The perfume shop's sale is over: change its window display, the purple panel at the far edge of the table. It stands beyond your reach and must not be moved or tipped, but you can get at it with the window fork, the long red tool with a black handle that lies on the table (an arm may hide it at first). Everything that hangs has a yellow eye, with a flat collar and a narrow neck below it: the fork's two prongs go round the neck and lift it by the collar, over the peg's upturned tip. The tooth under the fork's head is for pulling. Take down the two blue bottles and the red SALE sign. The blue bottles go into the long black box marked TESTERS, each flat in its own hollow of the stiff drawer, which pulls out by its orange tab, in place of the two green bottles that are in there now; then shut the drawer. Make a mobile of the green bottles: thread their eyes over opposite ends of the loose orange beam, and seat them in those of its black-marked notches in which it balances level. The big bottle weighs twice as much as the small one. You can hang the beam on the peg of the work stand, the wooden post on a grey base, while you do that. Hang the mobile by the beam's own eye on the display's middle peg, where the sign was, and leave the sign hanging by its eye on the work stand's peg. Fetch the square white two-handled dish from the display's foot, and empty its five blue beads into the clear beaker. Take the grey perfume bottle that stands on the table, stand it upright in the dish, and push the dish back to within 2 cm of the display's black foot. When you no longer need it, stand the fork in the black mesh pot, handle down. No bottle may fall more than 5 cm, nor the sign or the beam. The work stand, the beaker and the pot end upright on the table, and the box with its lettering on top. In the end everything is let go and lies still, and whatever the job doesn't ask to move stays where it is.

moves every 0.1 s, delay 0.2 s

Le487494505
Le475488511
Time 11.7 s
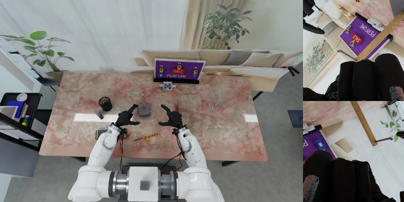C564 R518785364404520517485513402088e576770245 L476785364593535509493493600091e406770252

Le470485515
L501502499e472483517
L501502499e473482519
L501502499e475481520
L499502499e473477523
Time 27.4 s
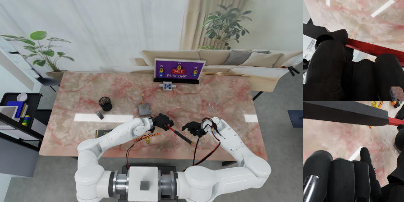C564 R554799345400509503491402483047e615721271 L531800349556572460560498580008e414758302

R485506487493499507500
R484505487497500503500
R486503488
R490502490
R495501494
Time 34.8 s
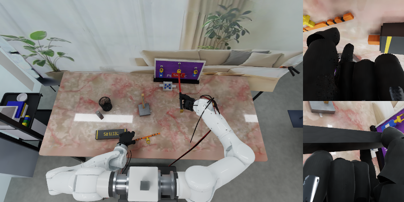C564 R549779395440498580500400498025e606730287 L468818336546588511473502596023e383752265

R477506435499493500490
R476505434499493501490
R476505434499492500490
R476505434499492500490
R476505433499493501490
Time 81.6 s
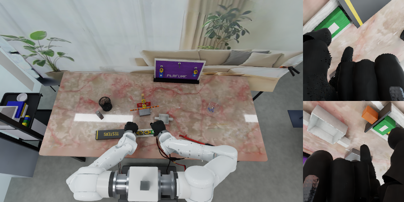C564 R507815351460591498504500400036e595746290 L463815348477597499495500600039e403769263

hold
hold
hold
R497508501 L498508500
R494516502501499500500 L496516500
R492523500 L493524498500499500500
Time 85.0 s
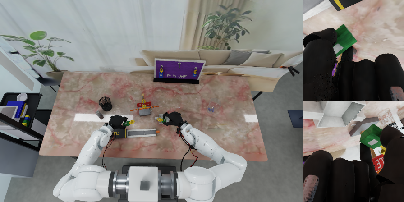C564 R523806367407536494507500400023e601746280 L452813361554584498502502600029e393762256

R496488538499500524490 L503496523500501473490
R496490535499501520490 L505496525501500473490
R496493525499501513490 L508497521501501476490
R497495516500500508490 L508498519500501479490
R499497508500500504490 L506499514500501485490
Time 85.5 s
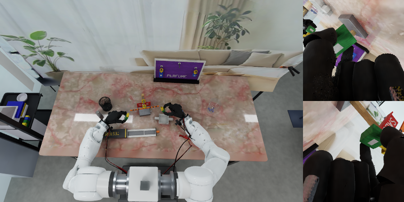C564 R523800384400494494506501400023e586755290 L453810372587549496505500600029e401767265

R498498504 L505500509500500491490
R498498502 L503500504499500496490
R498498501 L503500501
R498498501 L502499500
R497497501 L502500500
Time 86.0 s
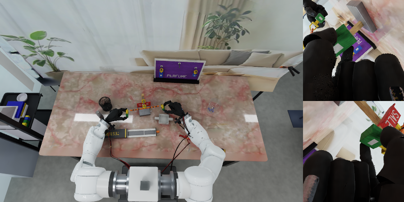C564 R523800387401489494506500400023e582757293 L454809376595531495506499600029e407769273

R498498501 L502500500
hold
hold
hold
hold
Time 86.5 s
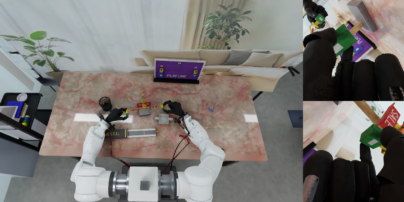C564 R522799387401488494506501400023e582757293 L455809376595531495506499600029e407769273

hold
R497499499500502500490 L503499499499499500490
R495498498500503499490 L506498499498497500490
R492499495500502500490 L511497499499497499490
R491500495 L514497500499498499490
R490501496 L517498502
R489501496 L520498503
R488501496 L522498504
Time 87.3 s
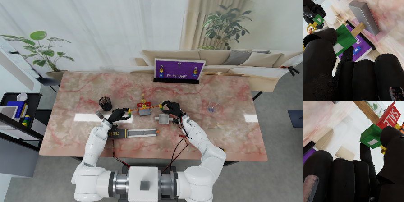C564 R519798387401489497502501400023e582757291 L460809376595531497502502600029e408771271

R488502496 L522497504
R490502496 L522498505
R491502496 L522498505
R494502497 L517498504
R497502498 L512499503
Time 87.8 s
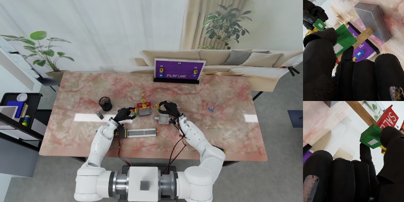C564 R514798386401489498502501400023e581758291 L470809378595531497502502600029e413772272

R499502498 L506499502
R500502498
R500502498
R500502498
hold
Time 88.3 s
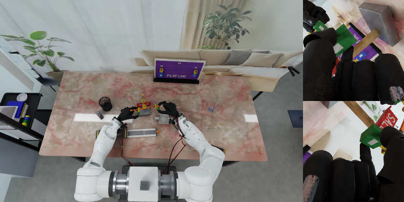C564 R513798386401488497503501400023e581758291 L475808379595530497503502600029e416773273

hold
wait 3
R501503501 L499502500
R502505501 L499505500
R501506501 L499507500
R500507500 L500507500
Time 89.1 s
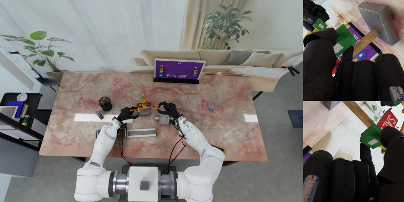C564 R513799385401489497503501400023e581758291 L475809379595531497502502600029e416773273

R499504500 L500505500
L501502500
hold
hold
R499499501500501500524 L500500499500500500519
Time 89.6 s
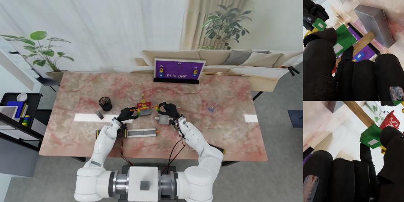C564 R514802385401489497503501400023e579759291 L474811379595530497502502600029e416773274

R500499501500501500524 L500500499500500500519
R500500500500500500517 L500500500500500500515
hold
R509500500 L493499498
R516500498 L487499495
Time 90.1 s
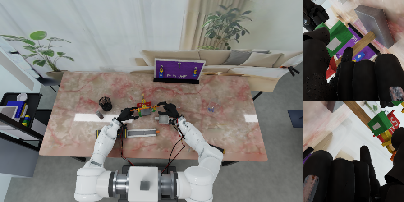C564 R513801385401489498502501400041e580759291 L474811379595530497502502600041e416773274

R526501498 L477498493
R530501497 L473497491
R540503486499503495500 L470496489
R546504475499505490500 L470496486
R550504465498506488500 L469490476
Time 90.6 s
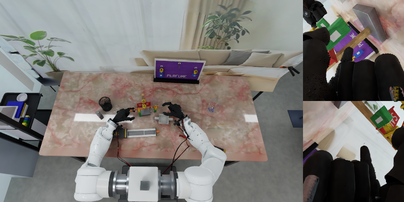C564 R524801383401490498502501400042e585756288 L466809376595530497502502600041e411772270

R549503461498506487500 L468485466
R550504459497506486500 L472486466
R550505460497506486500 L477489470
R550506460497506486500 L485492480
R550509459497506486500 L491495487
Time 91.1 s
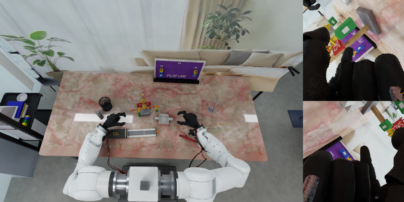C564 R550804366401513510490498401042e605742272 L451803363595530498502502600041e400767258

R550511459497506486500 L496497493
R550513459497506486500 L498499497
R549515460497506487500
R549517460497507487500
R549518460497507486500
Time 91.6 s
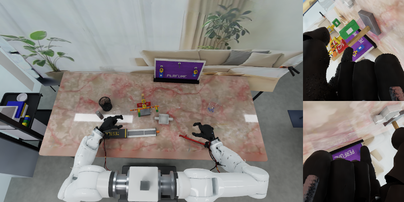C564 R576808346410538520477499403042e615725261 L448802359595530498502502600041e397765253

R548518460496506486500
R542516467496505489500
R535513473497504491500
R524509482499503493500 Le496497502
R516506487499502495500 Le496497502
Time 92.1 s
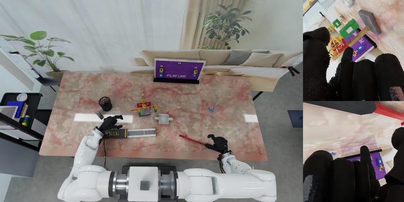C564 R599815328423557527467500406042e617716258 L448802359595530497502502600041e397765253

R507503494
R503501498
hold
hold
hold
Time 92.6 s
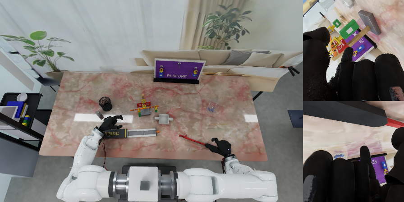C564 R604817324426561528465501406042e617716257 L447802359595531497502502600041e396764253

hold
hold
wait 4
R497508500499500497500
R495515501497499494500
R492519501497499496500
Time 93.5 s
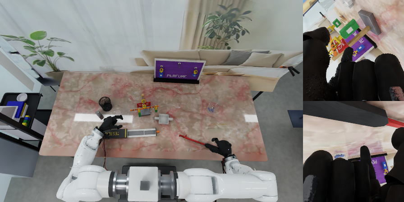C564 R605818324428563528464501407042e617716257 L448802359595530497502502600041e396764253

R493519503499499497500
R495517503
R497513503
R499506502
R499502501
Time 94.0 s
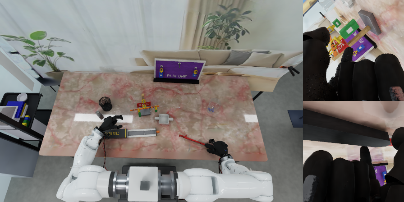C564 R602827324431568525466500406042e616721257 L448802359595530497502502600041e396764253

R499500502500500501460
R499500502500500501460
R499500501500500500479
R499500501500500500479
R499500501500500500479
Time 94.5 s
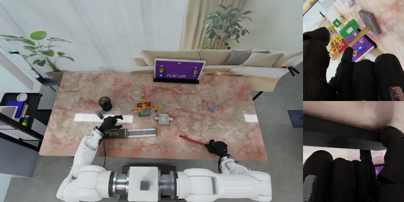C564 R602828324431568525466500406024e616722258 L448802359595530497502502600041e396764253

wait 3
R499491500
R499482500
R495474501499501502490
R488472501497502504490
R465479503492505510490
R447486505487509515490
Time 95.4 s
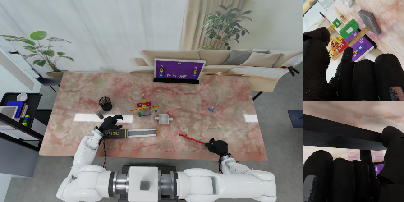C564 R600821324430567525464497407024e617716257 L448802359595530497502502600041e396764253

R434487506485509518490
R433487507485509519490
R433486508485510519490
R432486507485510519490
R434484504486510520490
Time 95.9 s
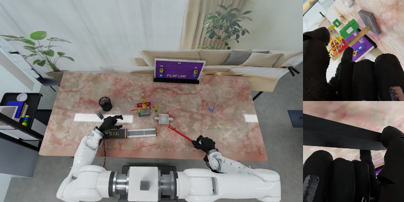C564 R573816327417552523454462420024e617711258 L448802359595530497502502600041e396764253

R437482501485510520490
R442480497484510519490
R444477496485510520490
R447475492485510520490
R449474489484511520490
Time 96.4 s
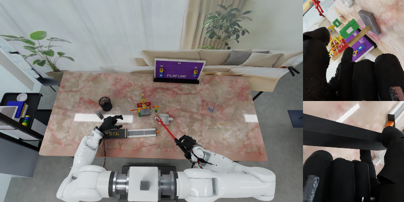C564 R542809327408528529460425447024e617718260 L448802359595530497502502600041e396764253

R452471486484511520490
R453470484484511520490
R455470484484511519490
R456471484484510519490
R462478496490509514490
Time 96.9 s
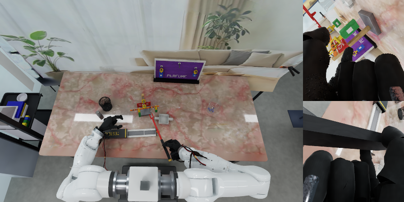C564 R517796320411505545485403481024e615725262 L448802359595530497502502600041e396764253

R469486508494508509490
R479493512497505504490
R488497514501503501490
R495499509
R499500504
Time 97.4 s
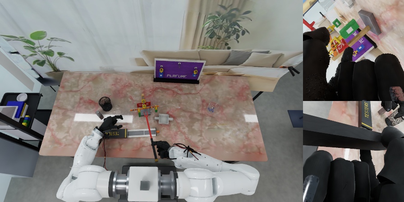C564 R501788320417496556502400496024e610737265 L448802359595530497502502600041e396764253

R501500502
R501500502
R501500501
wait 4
R500501503
R499503505
R497502509
R496500513
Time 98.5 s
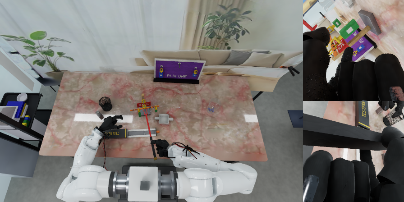C564 R500788322418496557502400495024e609739266 L448802359595530497502502600041e396764253

R496499516
R496499517
R497499514
R497498512
R498499507
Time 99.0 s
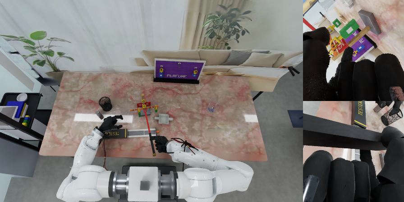C564 R499789329418496557502400495024e606742269 L448802359595530497502502600041e396764253

R499499503
hold
hold
R499495500
R500490500
R499487500
